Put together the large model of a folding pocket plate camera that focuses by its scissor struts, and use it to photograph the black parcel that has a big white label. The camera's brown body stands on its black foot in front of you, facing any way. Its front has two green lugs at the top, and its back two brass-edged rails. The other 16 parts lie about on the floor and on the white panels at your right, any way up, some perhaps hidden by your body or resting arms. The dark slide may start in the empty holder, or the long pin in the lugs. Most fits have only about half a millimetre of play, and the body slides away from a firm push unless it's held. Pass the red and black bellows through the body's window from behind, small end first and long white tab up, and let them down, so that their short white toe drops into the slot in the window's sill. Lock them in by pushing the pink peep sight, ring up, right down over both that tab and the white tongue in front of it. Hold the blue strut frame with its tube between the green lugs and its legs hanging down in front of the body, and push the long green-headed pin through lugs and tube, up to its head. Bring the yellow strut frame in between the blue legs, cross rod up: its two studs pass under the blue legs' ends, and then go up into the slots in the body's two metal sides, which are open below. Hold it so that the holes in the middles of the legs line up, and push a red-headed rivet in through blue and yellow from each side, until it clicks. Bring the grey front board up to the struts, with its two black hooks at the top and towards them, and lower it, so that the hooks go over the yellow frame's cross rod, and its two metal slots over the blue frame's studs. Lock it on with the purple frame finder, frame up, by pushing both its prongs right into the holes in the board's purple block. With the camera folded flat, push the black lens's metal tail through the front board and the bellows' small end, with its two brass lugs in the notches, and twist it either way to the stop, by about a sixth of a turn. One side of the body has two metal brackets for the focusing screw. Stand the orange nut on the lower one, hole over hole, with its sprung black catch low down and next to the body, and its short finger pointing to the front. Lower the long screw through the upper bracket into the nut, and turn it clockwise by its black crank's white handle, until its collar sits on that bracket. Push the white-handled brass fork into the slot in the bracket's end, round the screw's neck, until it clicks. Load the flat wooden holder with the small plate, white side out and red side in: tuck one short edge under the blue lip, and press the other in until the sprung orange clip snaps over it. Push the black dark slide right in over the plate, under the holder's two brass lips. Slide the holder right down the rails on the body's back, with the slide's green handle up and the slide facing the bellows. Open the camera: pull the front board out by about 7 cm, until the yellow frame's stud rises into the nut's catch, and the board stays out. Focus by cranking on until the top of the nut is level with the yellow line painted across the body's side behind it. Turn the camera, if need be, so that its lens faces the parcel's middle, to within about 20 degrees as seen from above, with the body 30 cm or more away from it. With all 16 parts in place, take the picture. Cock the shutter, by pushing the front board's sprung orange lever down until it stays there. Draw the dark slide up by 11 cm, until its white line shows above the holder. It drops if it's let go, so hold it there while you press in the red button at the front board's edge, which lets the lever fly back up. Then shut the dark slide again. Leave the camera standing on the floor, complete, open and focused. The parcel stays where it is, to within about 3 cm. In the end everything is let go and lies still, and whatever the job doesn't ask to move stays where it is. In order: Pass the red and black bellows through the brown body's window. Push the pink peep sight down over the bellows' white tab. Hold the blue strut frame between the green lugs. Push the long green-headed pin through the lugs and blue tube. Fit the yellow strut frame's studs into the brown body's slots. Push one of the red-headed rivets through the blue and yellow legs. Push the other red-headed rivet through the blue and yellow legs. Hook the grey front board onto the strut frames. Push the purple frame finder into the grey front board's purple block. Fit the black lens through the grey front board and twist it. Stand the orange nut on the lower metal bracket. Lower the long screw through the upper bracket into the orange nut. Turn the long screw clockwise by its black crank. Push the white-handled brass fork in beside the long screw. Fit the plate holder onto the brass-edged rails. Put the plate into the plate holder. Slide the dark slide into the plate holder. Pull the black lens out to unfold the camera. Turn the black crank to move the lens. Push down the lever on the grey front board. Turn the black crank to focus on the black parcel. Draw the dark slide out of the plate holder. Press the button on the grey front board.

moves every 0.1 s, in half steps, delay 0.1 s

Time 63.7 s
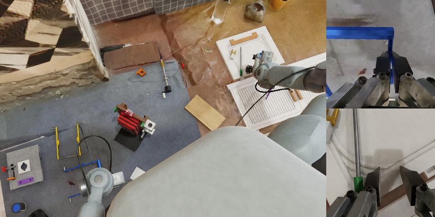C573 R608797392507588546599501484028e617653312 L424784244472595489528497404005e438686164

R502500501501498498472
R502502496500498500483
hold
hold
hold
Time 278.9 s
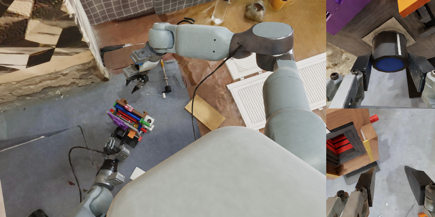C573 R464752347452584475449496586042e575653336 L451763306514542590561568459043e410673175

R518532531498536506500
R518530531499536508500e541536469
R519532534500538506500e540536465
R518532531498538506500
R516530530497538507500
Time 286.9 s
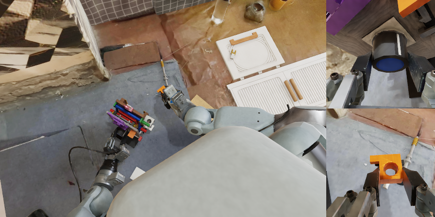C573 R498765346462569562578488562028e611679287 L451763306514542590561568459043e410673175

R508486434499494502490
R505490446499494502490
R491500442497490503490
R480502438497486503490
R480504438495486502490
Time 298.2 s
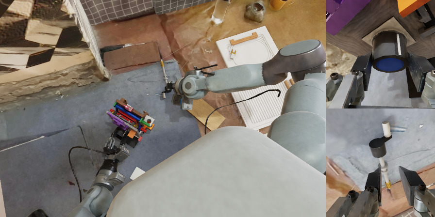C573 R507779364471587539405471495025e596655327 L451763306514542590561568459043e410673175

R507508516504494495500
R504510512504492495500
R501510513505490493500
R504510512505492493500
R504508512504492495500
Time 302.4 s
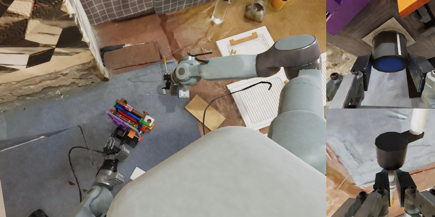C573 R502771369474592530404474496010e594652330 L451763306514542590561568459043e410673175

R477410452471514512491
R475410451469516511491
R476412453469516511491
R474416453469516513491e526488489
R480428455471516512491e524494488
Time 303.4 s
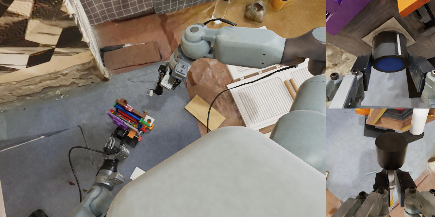C573 R494736343459590487415468542010e605643327 L451763306515542590561568459043e410673175

R482446454470516509491
R486448455470516509491
R482448454469516511491
R486454451468518511491
R485462453470518509491e518510482
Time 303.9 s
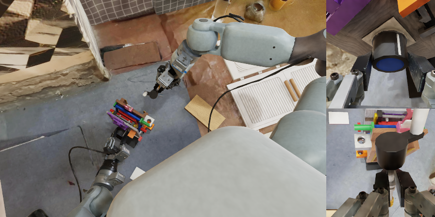C573 R490723330448579469426476563010e609642325 L451763306515542590561568459043e410673175

R486468455473516508491e516512483
R485472453470514509491
R486476455470514509491
R489482459473514508491
R491484464478514506491
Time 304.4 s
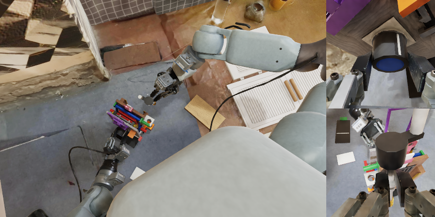C573 R486716318437565458438489577010e613643321 L451763306515542590561568459043e410673175

R492486471481510505491
R494492483490504504491
R495494487492504503491
R495492487490506503491
R495492485490506503491
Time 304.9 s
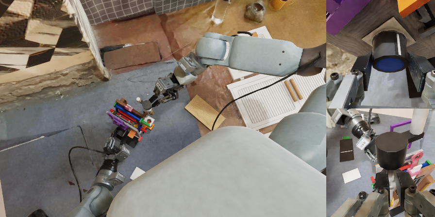C573 R484714313432558455443497582010e615644319 L451763306515542590561568459043e410673175

R495492485492506503491
R495492485492504503491
R495490485490504503491
R496492488492504503491
R499496493
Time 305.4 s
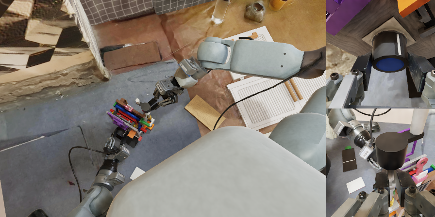C573 R483713309429553454447502584010e616644318 L451763306515542590561568459043e410673175

R499496497
R498496499
R498496499
hold
hold
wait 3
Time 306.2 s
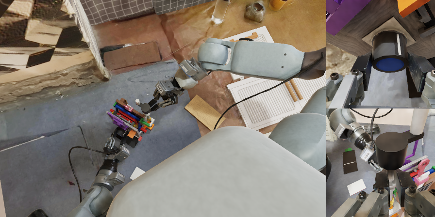C573 R483712309428552454447502585010e616644318 L451763306515542590561568459043e410673175

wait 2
R500506500
R501514503499500502491
R502512501
R502516501
R500516500498498499491
R500516500
R502516501499498502491
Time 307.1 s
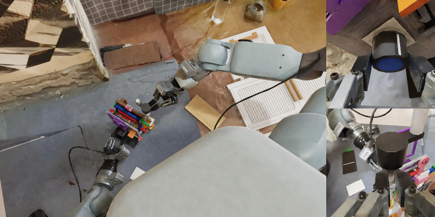C573 R483715310428551453446502584010e615645318 L451763306515542590561568459043e410673175

R503516499
R503516499
R501510498
R501506498
R502506496
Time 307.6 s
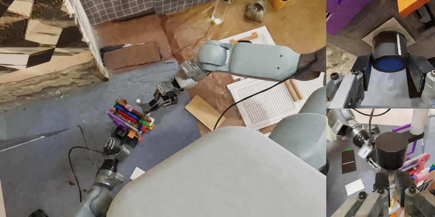C573 R483717310428550453446501584010e615647318 L451763306515542590561568459043e410673175

R502504496
R502504496
R501504498
R501504498
R502504496
R502504496
R501504498
R501504498
R501504498
R502504496
R502508496
R502508494
R502508494
R502508496
R502508496
R502508496
R503508497
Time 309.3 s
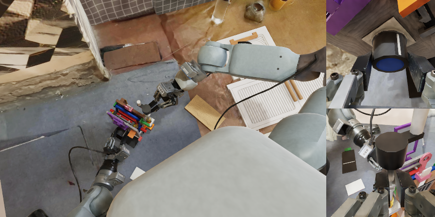C573 R483717309427550452446501584010e615647318 L451763306515542590561568459043e410673175

R503506497
R503506499
R503506499
R503506499
R503506499
R503506499
R503506499
R501506498
R501506498
R503506499
R503506499
R503506499
R504506500
R504508500
R504510500
R504510500
R506514500
R506518500
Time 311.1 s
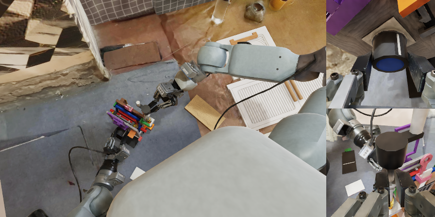C573 R483717309427549452445501584010e614647318 L451763306515542590561568459043e410673175

R506520500
R508524501
R509526504
R511530505
R513530505500502494491
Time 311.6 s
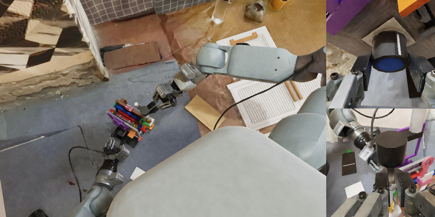C573 R481717308427547451445500583010e614648318 L451763306515542590561568459043e410673175

R514528508500502494491
R516528509500502494491
R516528509501504492491
R516528509501504492491
R516528509501502492491
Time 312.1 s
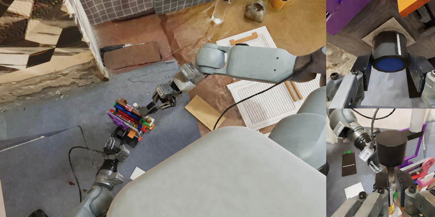C573 R481718308426547451445500583010e614649318 L451763306515542590561568459043e410673175

R517528507501502492491
R516526509500502494491
R503498503
R501496503
R500496500
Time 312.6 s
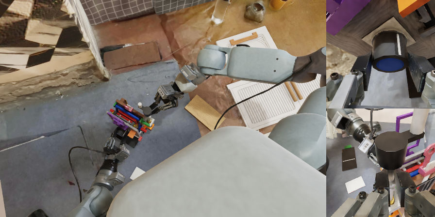C573 R484722309428550452445502584010e614649318 L451763306515542590561568459043e410673175

R500496500
R500496500
R499496502
R499496502
R500496500
R500496500
R500496500
R499502502
R499510502
R499514502499500497491
R497516501
R497518501
R497522501
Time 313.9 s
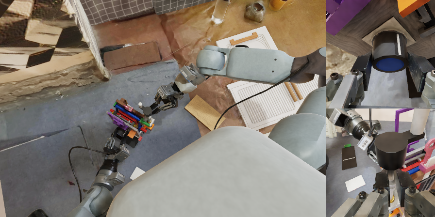C573 R484725310429551452446503584010e613650318 L451763306515542590561568459043e410673175

R497524501
R498522499
R497520501
R497512501
R497510501
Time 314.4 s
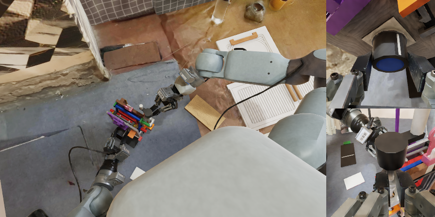C573 R484731310429551452446503584010e611653318 L451763306515542590561568459043e410673175

R496510500
R496512498
R496512500
R496508500
R496502500
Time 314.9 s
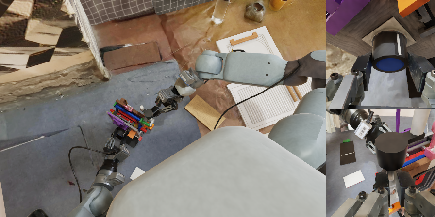C573 R484734309429551452445503584010e610654318 L451763306515542590561568459043e410673175

R496500500
R496498500
R496498500
R494496500
R494496500
R496496500
R496498500
R496498500
R496496500
R496496500
R496496500
R496498500
R496498500
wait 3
R497500501501500498491
R497502501503500497491
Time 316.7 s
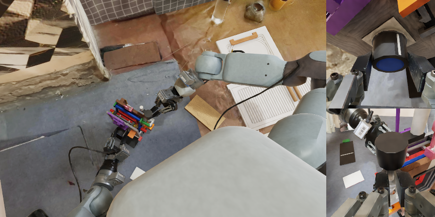C573 R484734310429551452446503584010e610654318 L451763306515542590561568459043e410673175

R498502499504500495491
R497500497
hold
hold
hold
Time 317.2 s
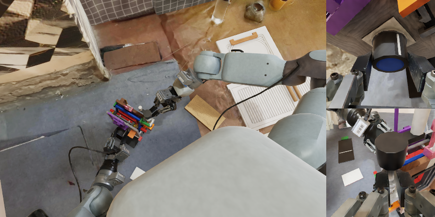C573 R483734310430554453446503584010e610654318 L451763306515542590561568459043e410673175

hold
R501504498503500499491
R503508499
R503510499
R502512501
R502514501
R503514499
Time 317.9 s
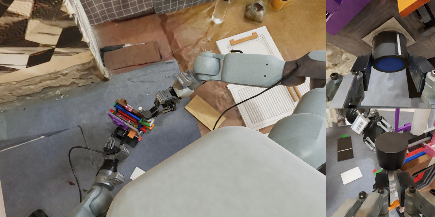C573 R483736310430554453446502584010e609654318 L451763306515542590561568459043e410673175

R503510499
R502506501
R500502500
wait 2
R502504501
R502508501
R502508501
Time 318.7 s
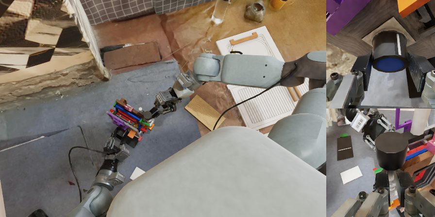C573 R483738309430554453446502584010e609655318 L451763306515542590561568459043e410673175

R502510501
R504510502
R504512502
R504508502
R504506502
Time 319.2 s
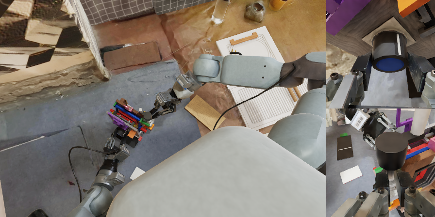C573 R483739309430554453446502584010e609656318 L451763306515542590561568459043e410673175

R503504503
R503504503
R504504502
R504504502
R503502503
R503502503
R504504502
R504504502
R504502502
R504502502
R504504502
R503504503502500496491
R505504504
R505504504
R505504504
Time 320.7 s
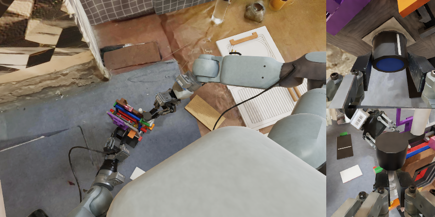C573 R483739309431555453446502584010e608656318 L451763306515542590561568459043e410673175

R505502504
R505502504
R505504504
R505504504
R505502504
R505502504
R505504504
R505504504
R505502504
R505502504
R505504504
R504504502
R502502501
R504502502
R504504502
R504504502
R504502502
R504502502
R504504502
R504504502
R504502502
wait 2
R504502502
R504502502
hold
R504504502498500504491
R504504502500500506491
R503506503
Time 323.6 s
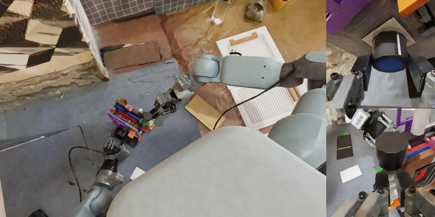C573 R483739309429553453445501584010e609656318 L451763306515542590561568458043e410673175

R501504503
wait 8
R500502500
R500504500
R500506500
R500506500
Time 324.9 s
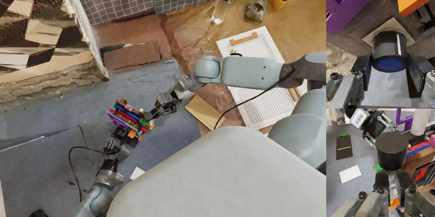C573 R484741309429553453446501584010e609656318 L451763306515542590561568458043e410673175

R500504500
R500504500
R500506500
R498508499
R498504499
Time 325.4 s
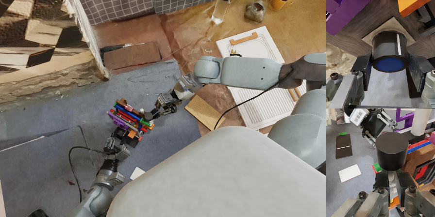C573 R484742309429553453445501584010e608657318 L451763306515542590561567458043e410673175

hold
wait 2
R501502498501500498514
R501504498501500498512
R500500496500500500510
R495494496
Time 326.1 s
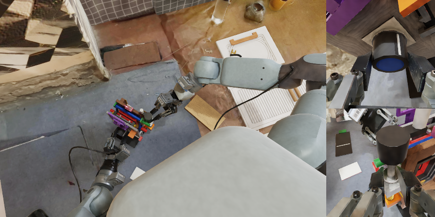C573 R484743310430555454446501584021e609656318 L451763306515542590561567458043e410673175

R513482505
R530468517
R537444526503494499500
R530422527507488499500
R501402520512480496500
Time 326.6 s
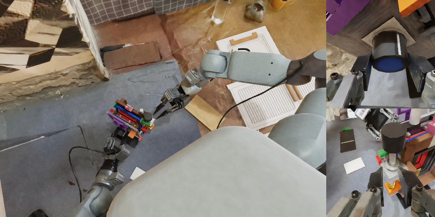C573 R493735315433557452443502582021e611651319 L451763306515542590561567458043e410673175

R480396507516474493500
R466398499518468492500
R468414500518466492500
R468434500518468492500e446506536
R471450503516470492500e442504537
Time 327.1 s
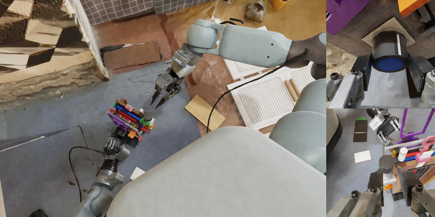C573 R490716318454572448424498565021e604645326 L451763306515542590561567458043e410673175

R471458501516470492500
R474466506517470490500
R475486503515470489500
R475500503515472491500e431472541
R485504500509482495500e455462531
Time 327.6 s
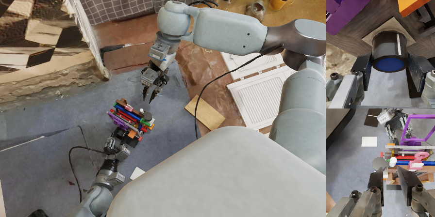C573 R484711320475583449410499543021e589645335 L451763306515542590561567458043e410673175

R490504503506488496500
R494508500507488494500
R489508495506486496500
R488506497506486496500e464464520
R490508498506486496500e463454522
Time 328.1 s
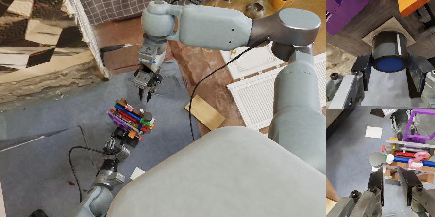C573 R482714321484586452406501534021e581640340 L451763306515542590561567458043e410673175

R496504500505490498500
R497500497
R498498495
R496496494
R497496492
R497496492
R498496495
R498496495
R499498493
R499498493
R499498493e497490503
R499498493
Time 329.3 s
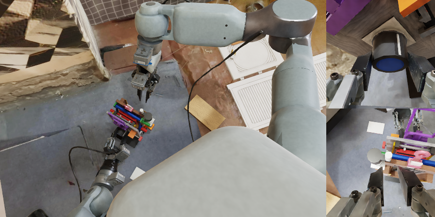C573 R481714322487588454405502531021e577635342 L451763306515542590561567458043e410673175

R500496496
R498496495
R499496493
R494514483
R492526473
R494530467
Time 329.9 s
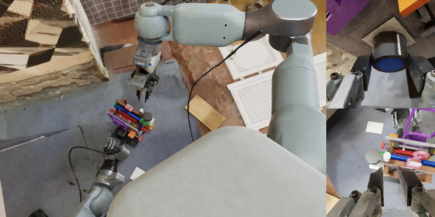C573 R480717320486588454405501531021e576634342 L451763306515542590561567458043e410673175

R496516479e491484505
R496512483e491476507
R499514487
R499514482
R498508484
